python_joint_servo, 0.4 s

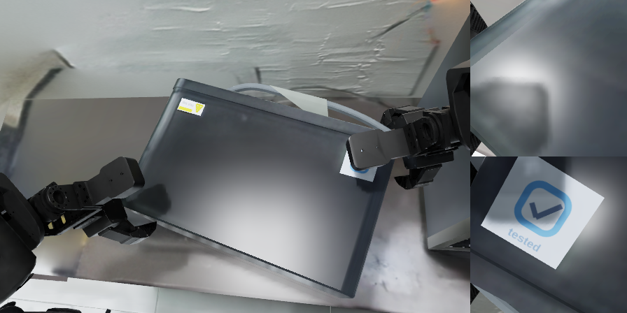R joints 93 -168 -74 -103 -45 66 21, 407 50 203, 18 15 -97, 94 25 21, 83. L joints 155 73 113 -107 37 3 -28, 298 503 209, 27 -23 -93, -87 -46 -14, 85. Camera 153 196 883, 33 19 -92, 8 -98 -18
right.servo_j([1.621, -2.930, -1.296, -1.802, -0.788, 1.154, 0.362])
right.gripper.move(0.083)
left.servo_j([2.703, 1.278, 1.976, -1.863, 0.646, 0.056, -0.491])
left.gripper.move(0.085)

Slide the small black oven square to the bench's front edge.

right.servo_j([1.590, -2.927, -1.249, -1.808, -0.749, 1.100, 0.406])
right.gripper.move(0.082)
left.servo_j([2.697, 1.226, 1.885, -1.970, 0.698, 0.023, -0.461])
left.gripper.move(0.082)
